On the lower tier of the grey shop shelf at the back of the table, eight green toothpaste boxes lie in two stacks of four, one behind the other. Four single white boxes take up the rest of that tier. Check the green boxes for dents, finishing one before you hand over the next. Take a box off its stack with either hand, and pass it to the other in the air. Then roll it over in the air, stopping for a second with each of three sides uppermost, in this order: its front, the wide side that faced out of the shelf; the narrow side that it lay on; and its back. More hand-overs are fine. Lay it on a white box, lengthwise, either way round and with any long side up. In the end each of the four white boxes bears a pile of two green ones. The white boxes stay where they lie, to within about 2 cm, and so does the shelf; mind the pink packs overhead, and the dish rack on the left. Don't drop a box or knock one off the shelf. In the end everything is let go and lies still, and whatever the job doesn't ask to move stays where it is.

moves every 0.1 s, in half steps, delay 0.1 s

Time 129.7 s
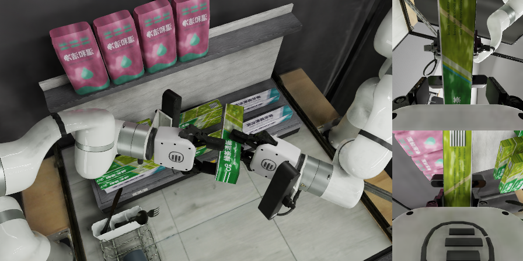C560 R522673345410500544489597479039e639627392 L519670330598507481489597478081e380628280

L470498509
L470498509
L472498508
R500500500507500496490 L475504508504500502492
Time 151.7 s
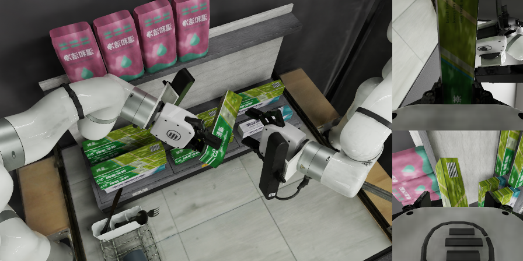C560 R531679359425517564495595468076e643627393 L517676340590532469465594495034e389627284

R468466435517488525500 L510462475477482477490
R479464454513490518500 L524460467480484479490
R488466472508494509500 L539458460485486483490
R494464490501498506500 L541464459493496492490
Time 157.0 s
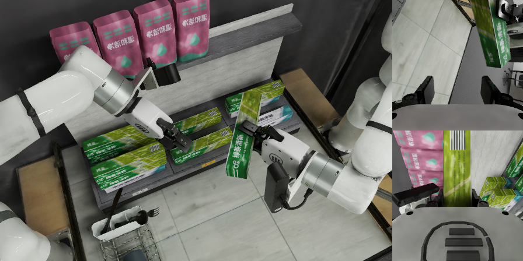C560 R531672351426522564520597489039e640627391 L495673339566570473447569549067e382629274

R521508504482510471490 L487510506517510513500
R522508505482510471490 L488510503517510513500
R521510504480512470490 L489510505517510513500
R521510504481512469490 L489510505517510513500
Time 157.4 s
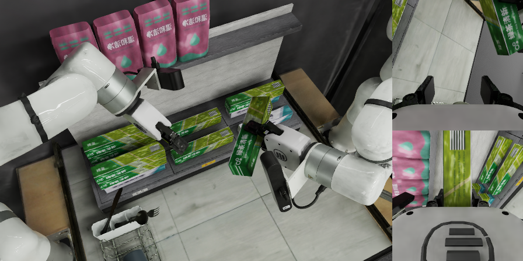C560 R537675352439547564540588474039e641627392 L492675340557579479445557562067e383629274

R519510505482510471490 L487508506516510511500
R520512506482510471490 L486510504517512513500
R520512506481512469490 L486510504517510513500
R521512504481512469490 L489510505517510513500
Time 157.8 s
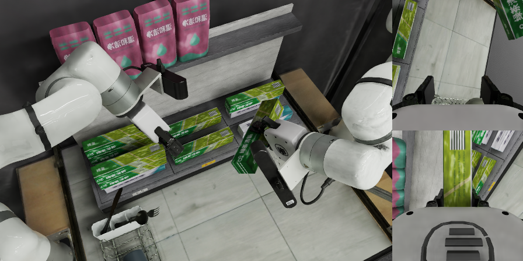C560 R542678353459568561557571459039e639627392 L489677341548586485446543572067e383629274

R519512505482510471490 L487510506517510513500
R519512505482510471490 L488510503516510511500
R519512507485512472490 L488510503516510511500
R509506504490508483490 L492506502511506507500
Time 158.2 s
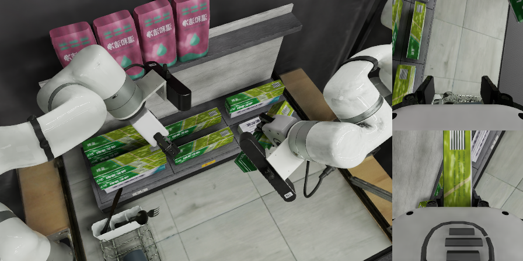C560 R547681354478581554566553448039e637627392 L486679342540591492448530580067e383629273

R508506502491506485490 L494506501509506506500
R515510502489506478490 L490508503512506509500
R512510504489508478490 L490508503512506509500
R512504504490506483490 L489506502510506508500
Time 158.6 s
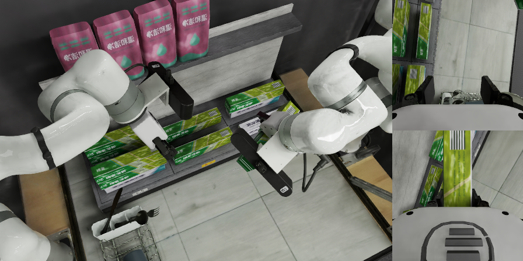C560 R550683355495588548571537439039e633627391 L485680343534594499451519585067e383630272

R513502502491504485490 L489504505509506506500
R511500503491506485490 L490500503509504506500
R509500504492506486490 L490500503506504506500
R505500504495504491490 L494500501505504504500
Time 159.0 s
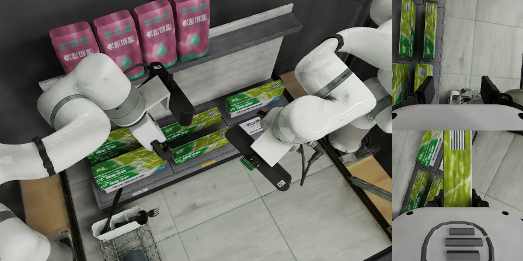C560 R553683355507591541571524434039e631628391 L483680343530595504454511588067e383630270

R516490504491506482490 L483490506509504506500
R531480505485508472490 L471480510513508511500
R515482505484510474490 L480482510511506507500
R503492501486508478490 L493492504508504505500
